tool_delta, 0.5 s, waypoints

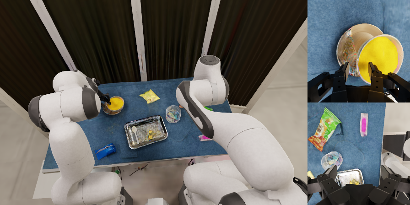R 190 786 501, 1 100 0, 10 0 -100, 85. L -351 1023 703, 32 95 5, 93 -32 20, 38. Camera 1101, -2 82 57, 100 3 0

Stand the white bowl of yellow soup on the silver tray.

R500500500 L504501513501502500501
